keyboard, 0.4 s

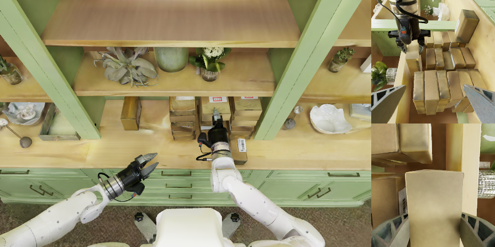R 121 804 567, -6 4 100, 0 -100 4, 48. L -132 865 388, 77 9 63, -7 100 -6, 75. Camera 1085, -1 84 54, 100 1 0

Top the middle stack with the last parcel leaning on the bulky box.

R> a2 f2 w26 k3 e1 x45
